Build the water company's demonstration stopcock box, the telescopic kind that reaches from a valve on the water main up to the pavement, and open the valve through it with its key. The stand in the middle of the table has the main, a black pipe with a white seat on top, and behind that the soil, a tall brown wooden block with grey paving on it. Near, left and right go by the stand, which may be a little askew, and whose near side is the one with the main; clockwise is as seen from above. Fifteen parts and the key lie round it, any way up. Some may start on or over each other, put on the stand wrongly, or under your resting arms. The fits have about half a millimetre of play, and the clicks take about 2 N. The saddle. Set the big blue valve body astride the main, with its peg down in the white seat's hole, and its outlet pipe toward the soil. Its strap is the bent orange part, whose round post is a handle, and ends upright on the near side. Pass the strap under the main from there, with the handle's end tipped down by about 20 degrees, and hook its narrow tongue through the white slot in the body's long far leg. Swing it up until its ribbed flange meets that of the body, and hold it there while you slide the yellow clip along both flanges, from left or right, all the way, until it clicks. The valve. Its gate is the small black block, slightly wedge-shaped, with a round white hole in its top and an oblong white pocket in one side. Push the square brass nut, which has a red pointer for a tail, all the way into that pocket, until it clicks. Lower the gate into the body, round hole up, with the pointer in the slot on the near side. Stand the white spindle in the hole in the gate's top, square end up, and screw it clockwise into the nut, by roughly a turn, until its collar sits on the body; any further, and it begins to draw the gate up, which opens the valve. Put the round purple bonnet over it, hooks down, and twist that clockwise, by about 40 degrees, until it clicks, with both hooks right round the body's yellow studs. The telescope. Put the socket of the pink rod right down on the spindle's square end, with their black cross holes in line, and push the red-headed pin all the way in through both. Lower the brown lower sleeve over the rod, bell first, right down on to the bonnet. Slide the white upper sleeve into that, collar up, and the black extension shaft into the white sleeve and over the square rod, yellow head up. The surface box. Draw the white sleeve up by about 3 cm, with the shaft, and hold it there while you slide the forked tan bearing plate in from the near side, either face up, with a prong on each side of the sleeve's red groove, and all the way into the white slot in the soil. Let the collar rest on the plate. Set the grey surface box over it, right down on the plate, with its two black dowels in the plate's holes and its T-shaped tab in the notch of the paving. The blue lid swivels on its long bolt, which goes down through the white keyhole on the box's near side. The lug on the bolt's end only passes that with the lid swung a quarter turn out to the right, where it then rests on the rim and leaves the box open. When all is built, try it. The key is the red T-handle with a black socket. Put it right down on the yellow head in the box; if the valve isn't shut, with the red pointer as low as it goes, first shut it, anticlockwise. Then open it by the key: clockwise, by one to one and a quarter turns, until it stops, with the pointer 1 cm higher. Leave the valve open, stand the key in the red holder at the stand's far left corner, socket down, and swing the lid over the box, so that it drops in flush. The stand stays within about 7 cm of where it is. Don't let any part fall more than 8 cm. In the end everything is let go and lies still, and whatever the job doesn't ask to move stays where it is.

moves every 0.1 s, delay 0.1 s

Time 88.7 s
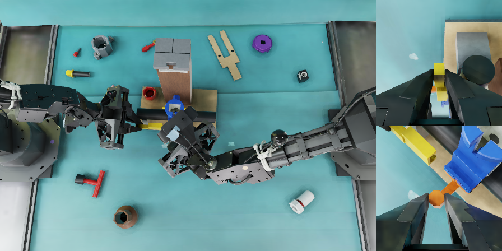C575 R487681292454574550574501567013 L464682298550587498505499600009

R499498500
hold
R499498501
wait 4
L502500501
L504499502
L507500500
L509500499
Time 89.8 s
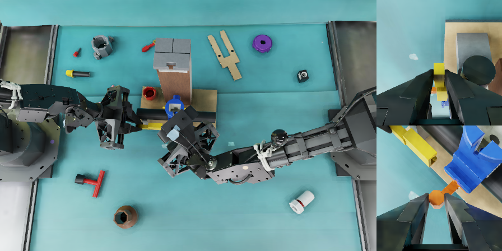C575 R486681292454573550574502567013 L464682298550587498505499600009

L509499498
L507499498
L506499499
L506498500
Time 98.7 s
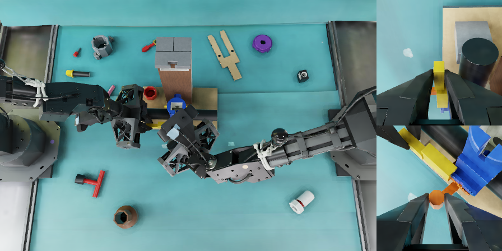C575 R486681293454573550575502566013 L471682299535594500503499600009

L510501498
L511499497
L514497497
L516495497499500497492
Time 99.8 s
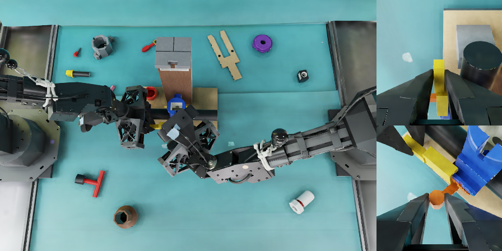C575 R487681293454573550575501566013 L472684299532595499503500600009

L490498500
L488499501
L488499501
L487500501
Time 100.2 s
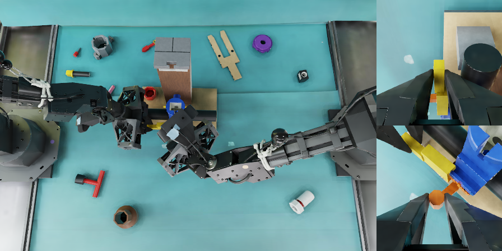C575 R486681292453573550574502567013 L470684298533595499504499600009

L488499501
L489498502
L491496502500499498492
R502501500 L492495502500499497492
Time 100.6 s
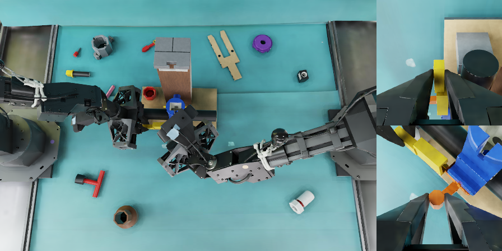C575 R486681292453573550574502567013 L468683298533594499504499600009

L492494503500499496492
L495497502
L496500501
L497502501
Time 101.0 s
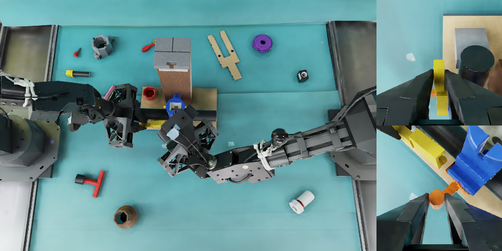C575 R486681292453573550574502567013 L467681299537593500504499600009

L496501501
L496502501
L496502501
L496502501
L496502501
L498500501
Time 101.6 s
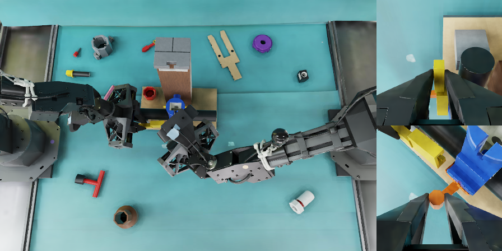C575 R486681292454573550574502567013 L466682299537593500504499600009

hold
hold
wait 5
L501500499500500503492
L502501498500501506492
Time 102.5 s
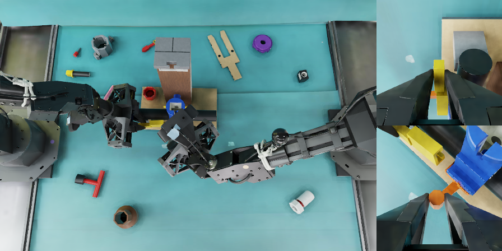C575 R486681292454573550574502567013 L466682299537593500503499600009

L504500498500501507492
L506501498500501507492
L506501497500501508492
L506500498500501508492
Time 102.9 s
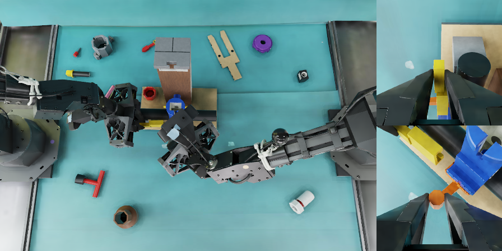C575 R486681292454573550574502567013 L465682299529596500503500600009

L506500498500501508492
L506500498500501507492
L508499498500501504492
L509500498
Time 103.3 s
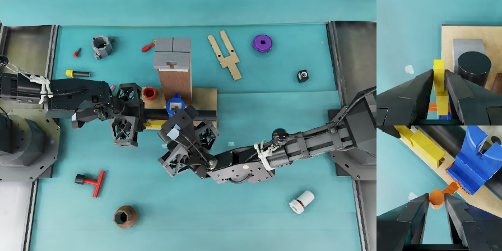C575 R486681292454573550574502567013 L466682299520598499503500600009

L507500499
L505499499
L504499499
L504498499
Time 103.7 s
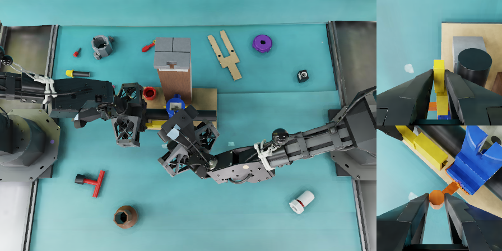C575 R486681292454573550574502567013 L467682299519598499503500600009

L504498499
L504499498
L505498498
L503500499
L502501499
hold
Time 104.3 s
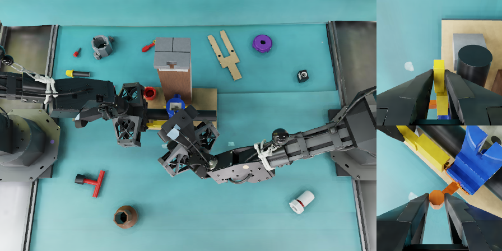C575 R486681292454573550574502567013 L468682299519598499503500600009

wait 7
L501500498
L502500496
L501499498
L500499502
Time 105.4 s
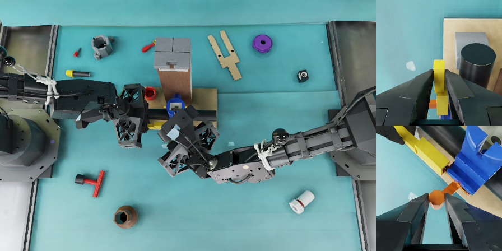C575 R486681292454573550574502567013 L468682298519598499504500600009

L500499502
hold
L501500500
L504500499
L505500499
L505499499
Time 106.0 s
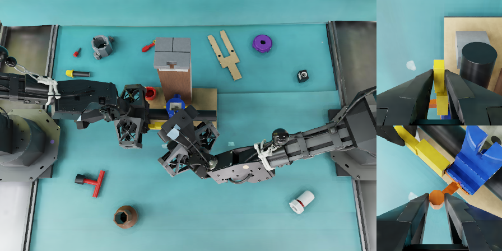C575 R486681292454573550574502567013 L469682298519598499504500600009

L507500498
L509500499
L506500499
L506500499
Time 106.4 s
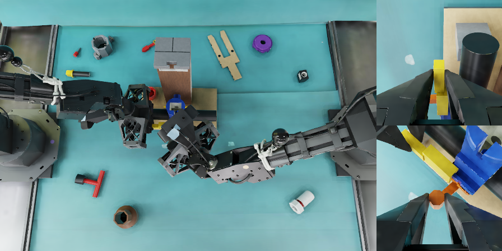C575 R486681292454573550574502567013 L471682298519598499504500600009

L508501498
L507500498
L509500499
L511499498
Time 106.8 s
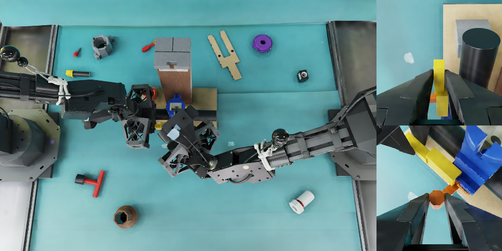C575 R487681292454573550574501567013 L473682298518598499504500600009

L512498498
L513497498
R498500500 L515496498
R498500500 L515496498
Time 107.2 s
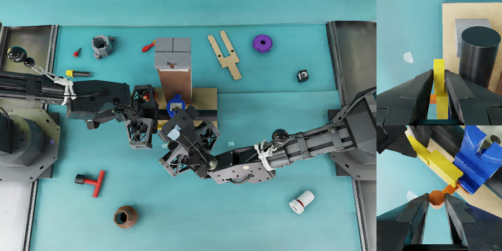C575 R487681292455574550575501567013 L474683298516599499504500600009

R497499500 L500500500500500500492
R497498500 L500500500
R496498500
R496498500
R497499500 L501499499500500501492
R497499500 L502498498500499503492
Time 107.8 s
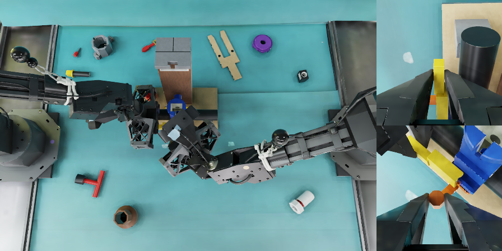C575 R487681292455574550575501566013 L474683298515599499504500600009

R497499500 L506497498500499504492
R497498499 L508497498500500504492
R497498500 L508497498
R497498500 L510496498500499501492
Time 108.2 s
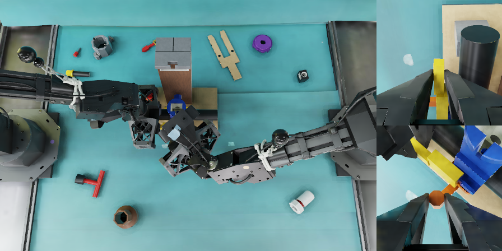C575 R487681292455574550575501566013 L474683298508600499504500600009

R497498501 L513495498500499502492
R497499499 L513495498
R497499500 L514495498
R497498501 L515495498500499496492
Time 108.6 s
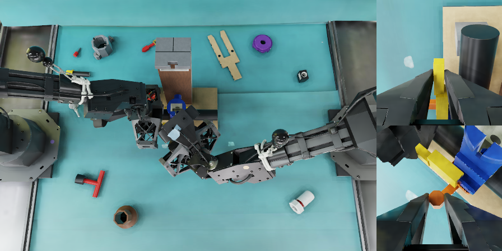C575 R487681292455574550575501566013 L474683298502600499503501600009

R497498500 L516495498500499495492
R497498500 L516495498500499495492
R497499500 L516494498500499494492
R497498500 L500500500500500500492
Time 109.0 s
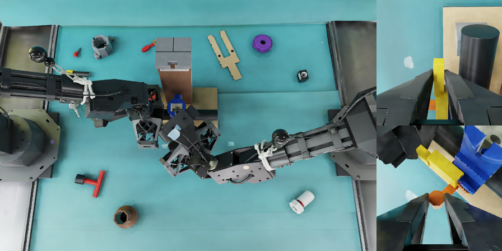C575 R487681292455574550575501566013 L474683298501600499503501600009

R496497500
R497498500
R497498500
R497498500 L498499501
R497498499 L494499502
R497499500 L491500501
R497498499 L488500501
R497499501 L487499501
